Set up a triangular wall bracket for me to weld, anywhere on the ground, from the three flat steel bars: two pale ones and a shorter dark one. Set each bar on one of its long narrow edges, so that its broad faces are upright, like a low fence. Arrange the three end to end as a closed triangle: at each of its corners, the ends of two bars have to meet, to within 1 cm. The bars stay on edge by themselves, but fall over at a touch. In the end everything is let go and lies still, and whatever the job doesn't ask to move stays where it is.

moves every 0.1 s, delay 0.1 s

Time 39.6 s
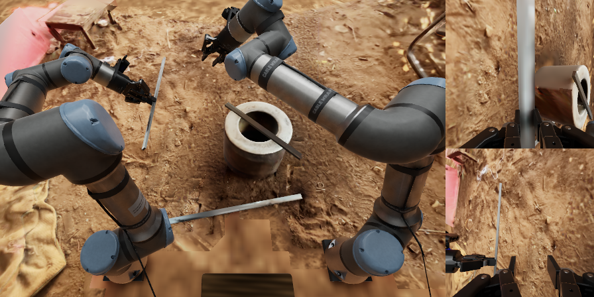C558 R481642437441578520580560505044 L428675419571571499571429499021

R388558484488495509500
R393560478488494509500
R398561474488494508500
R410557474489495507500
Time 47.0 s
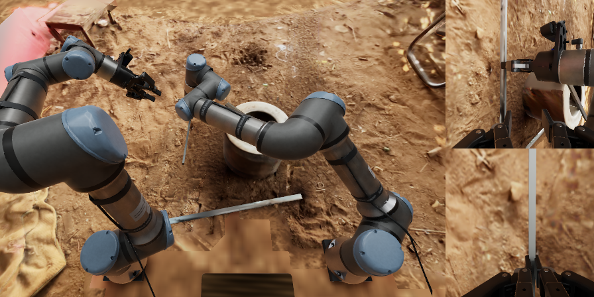C558 R459717435480598502598520495008 L434668419570571500571430499044

R529529499499498486493
R516516499500499492493
R507509499500499496493
R503505499
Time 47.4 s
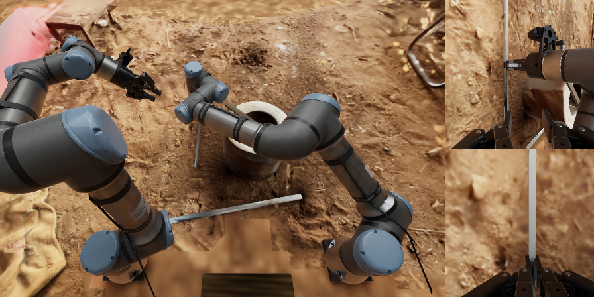C558 R470727434498600500600502497008 L434668419570571500571430499044

R502504499
R501503499
R501502499
hold
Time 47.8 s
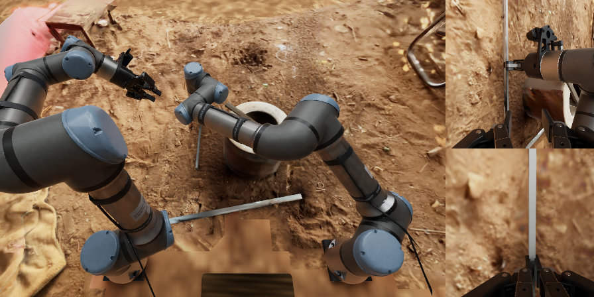C558 R470728434500600500600500498008 L434668419570571500571430499044

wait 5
R499498501
R499499500
R499500501
R500501501
R500502501
R500504500
R500505500
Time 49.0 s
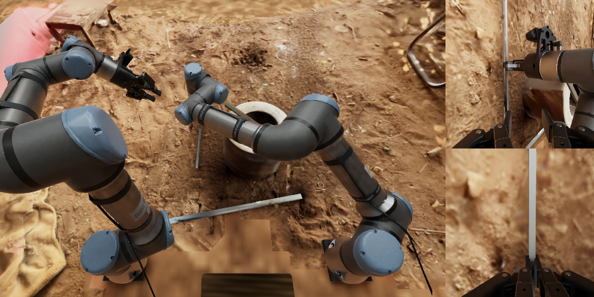C558 R470729434500600500600500498008 L434668419570571500571430499044

R501506500
R501507500
R501507500
R501507500
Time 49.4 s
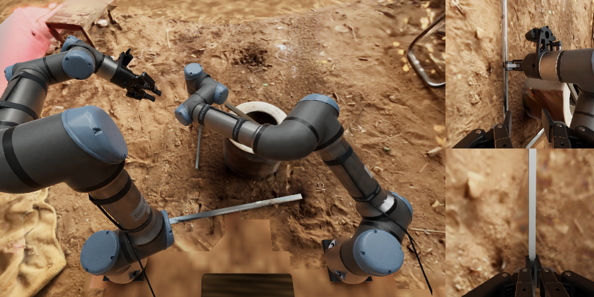C558 R470729434500600500600500498008 L434668419570571500571430499044

R501507500
R501507500
R501507500
R501507500
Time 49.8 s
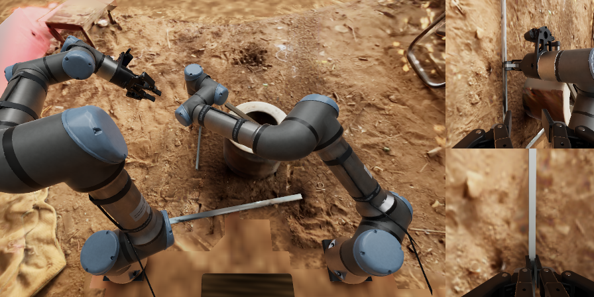C558 R470730434500600500600500498008 L434668419570571500571430499044

R501507500
R501506499
R501506499
R501506499
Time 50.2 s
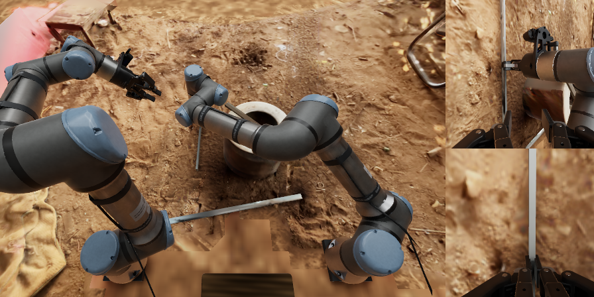C558 R470731434500600500600500498008 L434668419570571500571430499044

R501506500
R501506500
R501506500
R501505500
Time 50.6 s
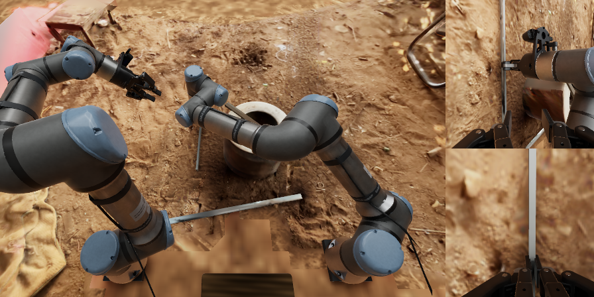C558 R470732434500600500600500498008 L434668419570571500571430499044

R501505500
R501505499
R501506499
R501506499
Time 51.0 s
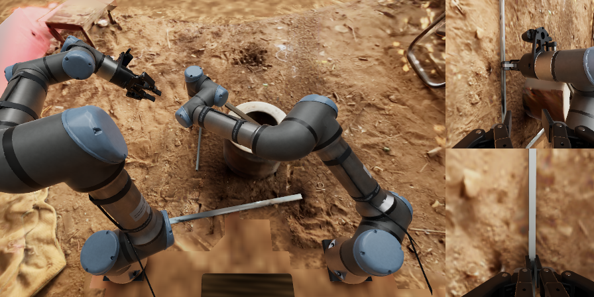C558 R470732434500600500600500498008 L434668419570571500571430499044

R501505500
R501504500
R501504500
R501504500
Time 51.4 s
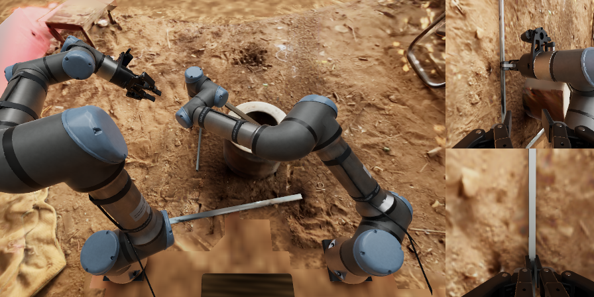C558 R470733434500600500600500498008 L434668419570571500571430499044

R500500500
hold
hold
hold
R500500500500500500527
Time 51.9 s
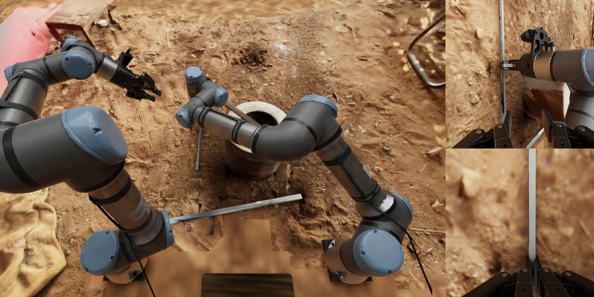C558 R470733434500600500600500498008 L434668419570571500571430499044

R500500500500500500527
R500500500500500500527
R500500500500500500527
R500500500500500500518
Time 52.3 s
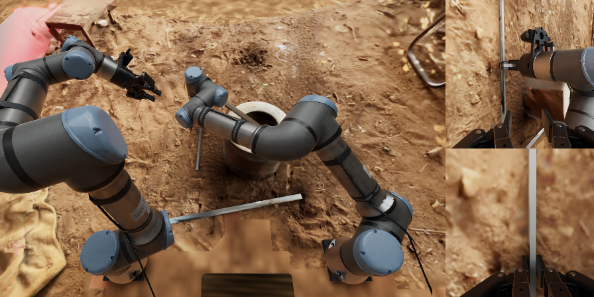C558 R470733434500600500600500498024 L434668419570571500571430499044

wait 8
R500497500
R500493500
R500484500
R500475500
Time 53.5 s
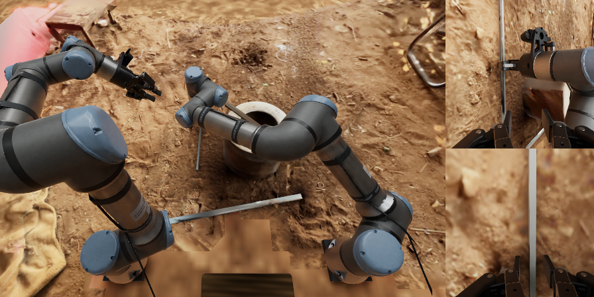C558 R470733434500600500600500498034 L434668419570571500571430499044

R500460500500498501500
R500448501500496501500
R501436500500493501500
R503427500500490500500
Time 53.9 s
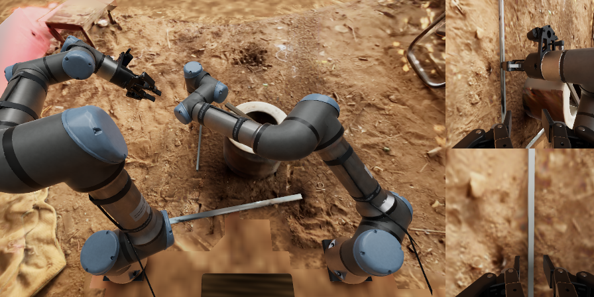C558 R470726434500600500600500499034 L434668419570571500571430499044

R504419500500486500500
R505414500500484500500
R509412499500482500500
R513411498500480500500
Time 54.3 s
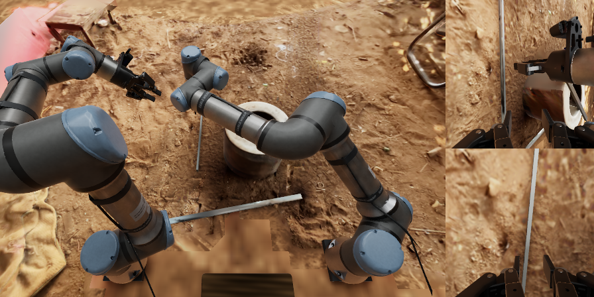C558 R471708434500600499600500509034 L434668419570571500571430499044

R521412497500479500500
R527413496500477500500
R523434496500482500500
R525440496500483500500
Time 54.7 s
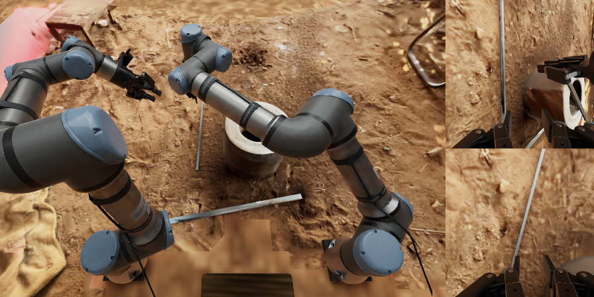C558 R475688433500600499596500526034 L434668419570571500571430499044

R526445496500484500500
R523453496500487500500
R521459497500489500500
R515471498500492500500
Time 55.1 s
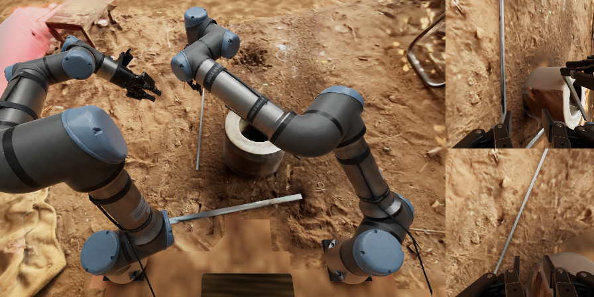C558 R480676432501600499592500539034 L434668419570571500571430499044

R510481499500495500500
R506488500
R503492500
R502494500
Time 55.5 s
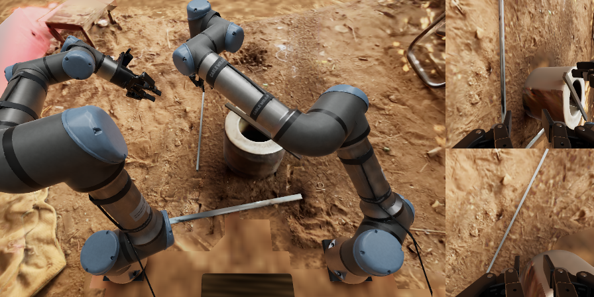C558 R483671431501600499590500544034 L434668419570571500571430499044

R502495500
R502496500
R501497500
hold
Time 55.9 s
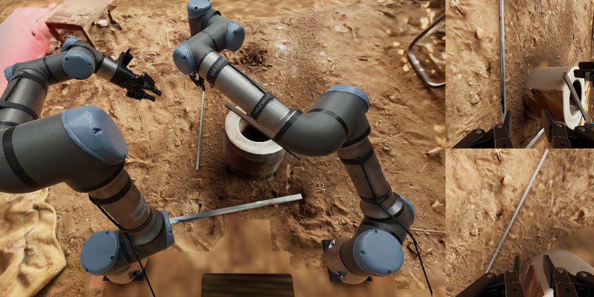C558 R483670431501600499590500544034 L434668419570571500571430499044

hold
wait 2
R501501499
R506499497500499500500
R513497492500497500500
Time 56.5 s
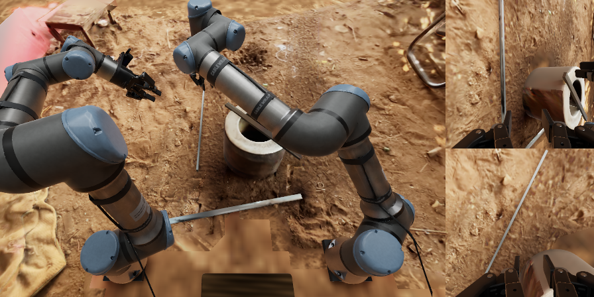C558 R483669431501600499590500544034 L434668419570571500571430499044

R522495486500495500500
R532493480500494500500
R542493472500492500500
R552494465500491500500
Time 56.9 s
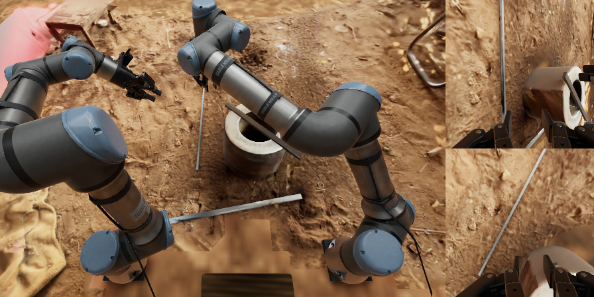C558 R488668428501600499588500547034 L434668419570571500571430499044

R562497458500489500500
R570502451500488500500
R577507446500488500500
R582513441499488500500
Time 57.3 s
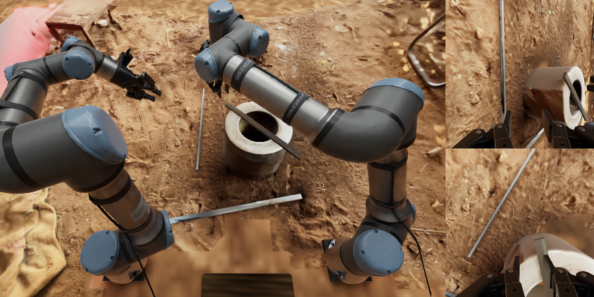C558 R501667418501600499584500554034 L434668419570571500571430499044

R584518438499488500500
R584523437499488500500
R581526438499489500500
R575528441500490500500
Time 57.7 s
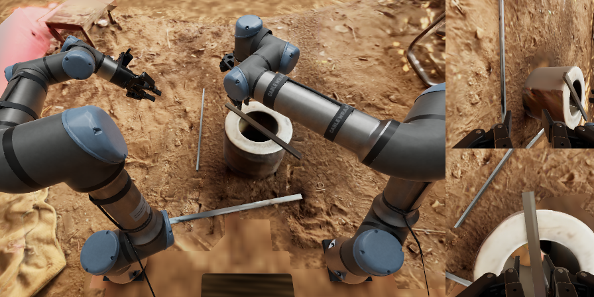C558 R521670403501600499578500563034 L434668419570571500571430499044

R566527447500491500500
R555525456500493500500
R540519468500494500500
R526513479500496500500
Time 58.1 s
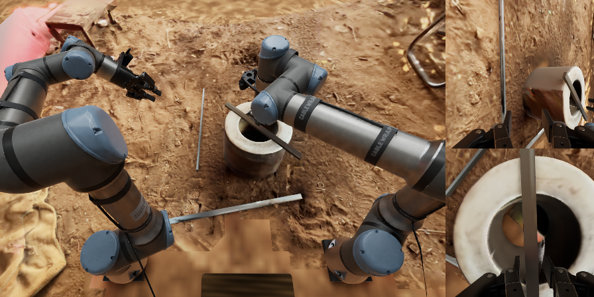C558 R536676390501600499573500568034 L434668419570571500571430499044

R515508488
R508505494
R504503497
R502502499
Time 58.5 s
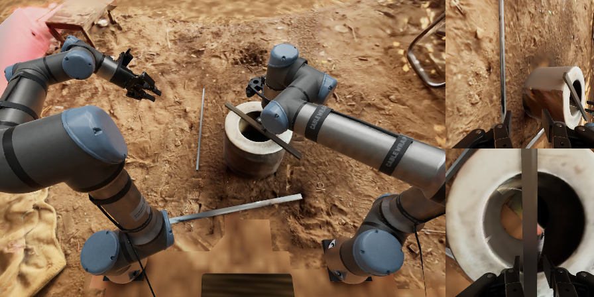C558 R541678386501600499571500570034 L434668419570571500571430499044

hold
hold
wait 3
R498501501500500500505
R498503501500500500505
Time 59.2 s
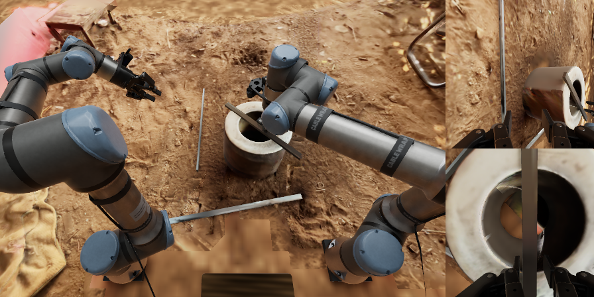C558 R542679386501600499571500570034 L434668419570571500571430499044

R498505501500500500505
R498507501500500500505
R499508500
R500509500
